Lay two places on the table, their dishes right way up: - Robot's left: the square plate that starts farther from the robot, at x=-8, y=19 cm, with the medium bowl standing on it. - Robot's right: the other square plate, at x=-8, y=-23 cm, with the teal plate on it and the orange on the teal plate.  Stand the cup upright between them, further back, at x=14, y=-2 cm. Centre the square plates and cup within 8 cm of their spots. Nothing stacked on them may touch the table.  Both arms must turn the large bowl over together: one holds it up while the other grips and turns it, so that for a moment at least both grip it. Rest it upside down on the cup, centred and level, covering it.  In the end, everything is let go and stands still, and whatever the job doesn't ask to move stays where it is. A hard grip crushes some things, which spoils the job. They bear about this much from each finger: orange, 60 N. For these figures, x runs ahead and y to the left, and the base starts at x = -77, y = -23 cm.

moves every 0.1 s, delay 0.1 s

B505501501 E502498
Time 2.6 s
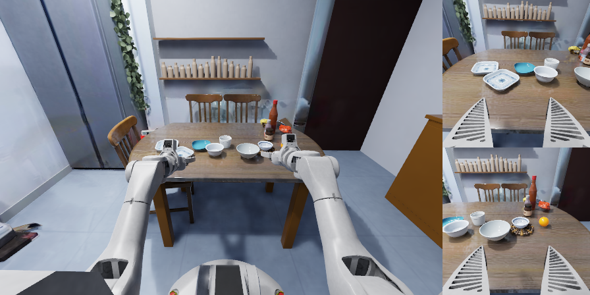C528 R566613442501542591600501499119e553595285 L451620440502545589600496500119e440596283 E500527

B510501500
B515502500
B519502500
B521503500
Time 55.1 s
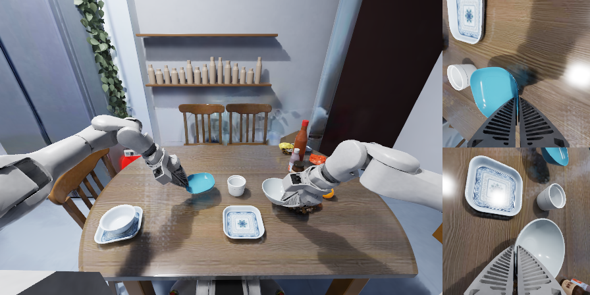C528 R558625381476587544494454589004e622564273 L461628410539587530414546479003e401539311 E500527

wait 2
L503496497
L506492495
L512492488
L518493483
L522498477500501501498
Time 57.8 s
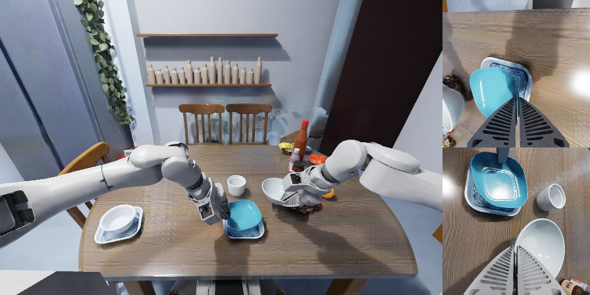C528 R558625381476587544494454588004e622564273 L505633371539588527412544485003e399547306 E500527

L500509499e500494503
L498504504
L499505502
L498507501
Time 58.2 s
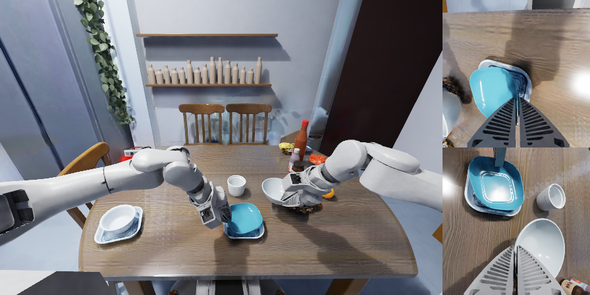C528 R558625381476587544494454588004e622564273 L506636370540588527412544484003e399546306 E500527

L499506501
L499505500
L499503500
L499503500
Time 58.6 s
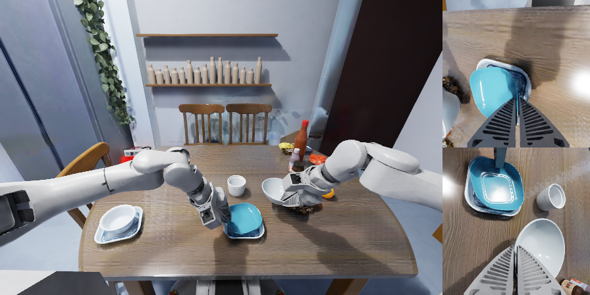C528 R558625381476587544494454588004e622564273 L506637371539588527412544484003e399547306 E500527

L499503500
L499502500
hold
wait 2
L500500500499500500514
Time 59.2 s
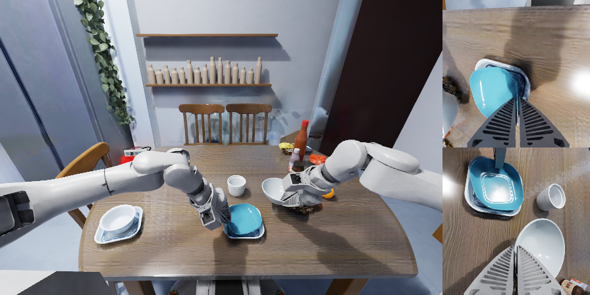C528 R558625381476587544494454588004e622564273 L506637371539588527412544484003e399547306 E500527

L500500500499500500511
L498494499499500499508
L496488499
L495481505498497498540
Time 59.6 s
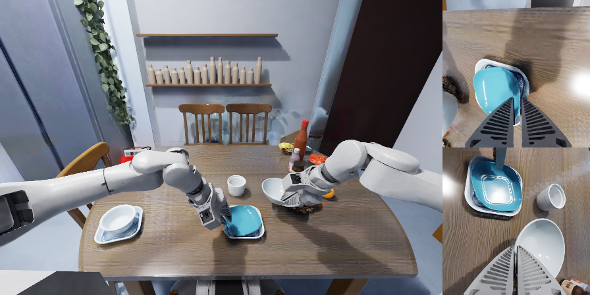C528 R558625381476587544494454588004e622564273 L505636371540588527412545483012e399546306 E500527

L496477508496494497540
L497477514494490495540e498484505
L499478518492487493540e500484506
L499481524491485493540
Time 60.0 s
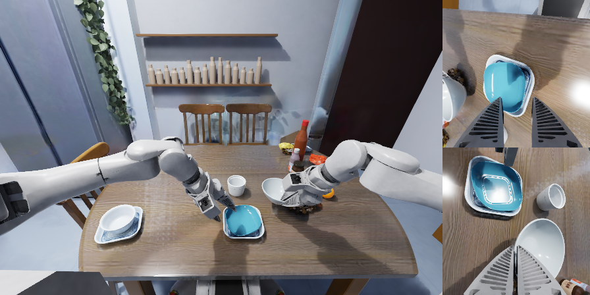C528 R558625381476587544494454588004e622564273 L504628373543587523418548468075e398542307 E500527

L502487523491485492540
L504491521490485492530
L504493520490485492516
L504496520490485492505
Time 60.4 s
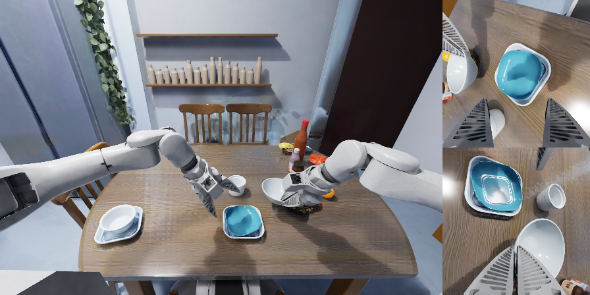C528 R558625381476587544494454588004e622564273 L505624382548585521433551445118e400541309 E500527

L505497520489485491500e507497508
L505497520489484491500e507496508
L503494524490484492500
L505496522490485492500
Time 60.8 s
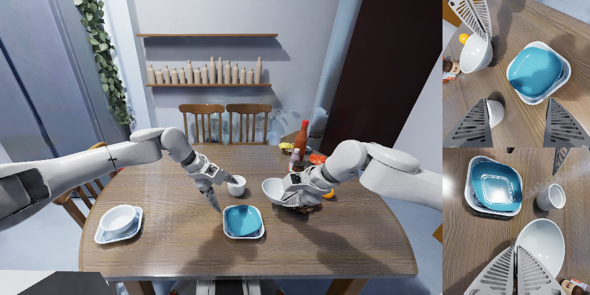C528 R558625381476587544494454588004e622564273 L507624389553582519453547425118e403541312 E500527

L505497521490485492500
L505498520490485491500
L505498520489485491500
L505499519489485491500
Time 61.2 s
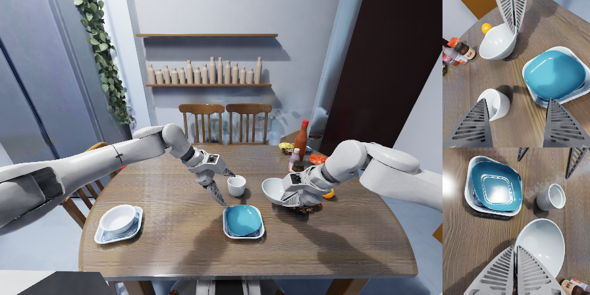C528 R558625381476587544494454588004e622564273 L508623398559579519476539411118e406543314 E500527

L506498519489485491500
L506499518489485492500
L506499519489485492500
L506499519489485491500
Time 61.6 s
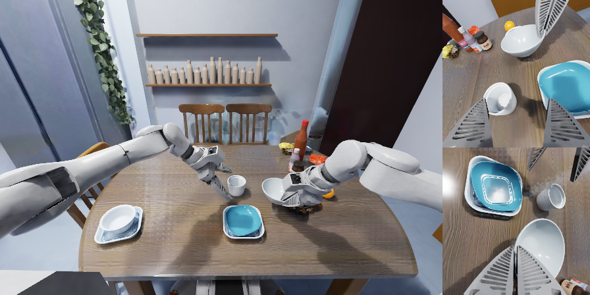C528 R558625381476587544494454588004e622564273 L510622406564574521500527404118e410545316 E500527

L506499519489485491500
L505499516490486492500
L505499514492488493500
L504500511493490494500
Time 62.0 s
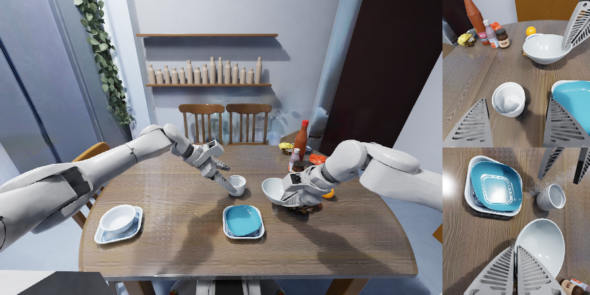C528 R558625381476587544494454588004e622564273 L512622413567570524521513403118e414547318 E500527

L503500505495495497500
L503499504496496497500
L504497507496495496500
L503497508496494496500
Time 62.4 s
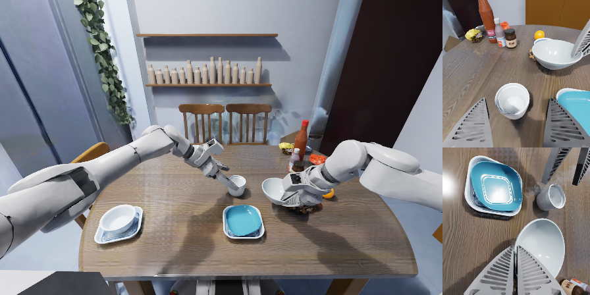C528 R558625381476587544494454588004e622564273 L512622415568569525529506405118e416548319 E500527

L503498506496495497500
L502498503498497498500
L502497504498497498500
L503497505497496497500
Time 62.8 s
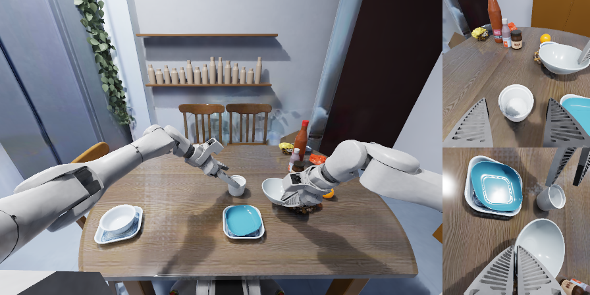C528 R558625381476587544494454588004e622564273 L513622417568568526534502406118e418549319 E500527

L503498504498497497500
L502498502
L501498500
L502497500
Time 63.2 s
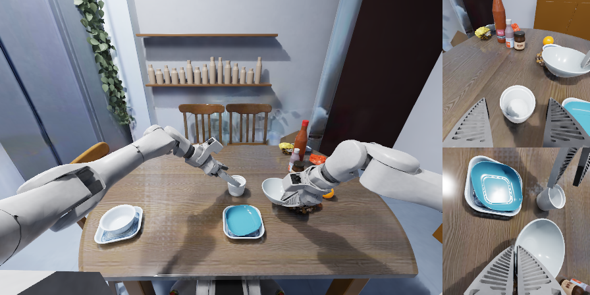C528 R558625381476587544494454588004e622564273 L513623418569567527537500407118e418549320 E500527

L502497500
L502497500
L501498500
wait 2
L502502501
L503505502
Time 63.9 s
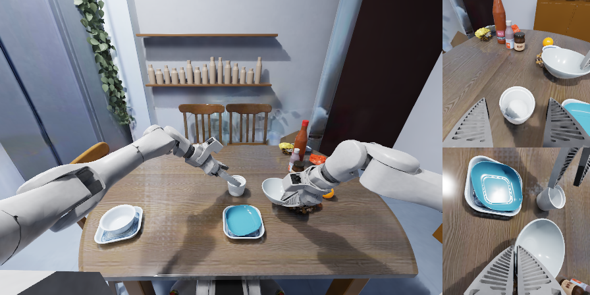C528 R558625381476587544494454588004e622564273 L513622418570567527537499407118e419549320 E500527

L506511502
L507515502
L508519503
L509521503
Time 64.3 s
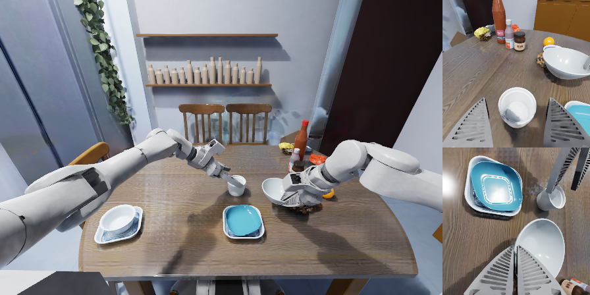C528 R558625381476587544494454588004e622564273 L516626419570566527537499407118e422550321 E500527

L508519502
L507516502
L504513502
L503509501
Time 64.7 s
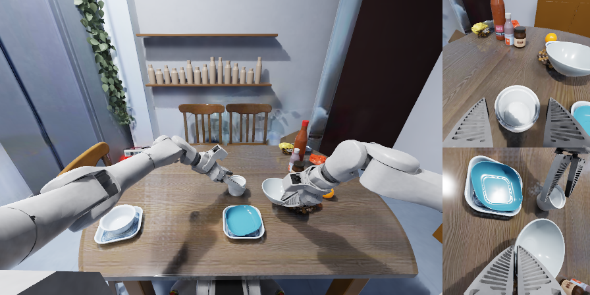C528 R558625381476587544494454588004e622564273 L519633420570566527537498407118e426551322 E500527

L501505501501501502460
L499502501501501502460
L499501501500500501460
L499501501500500501460
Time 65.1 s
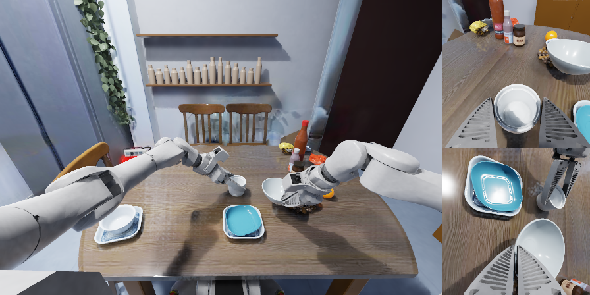C528 R558625381476587544494454588004e622564273 L520634420570567527537499407096e427551322 E500527

L499501501500500501460
L498501501500500501460
L498495500
L499489500
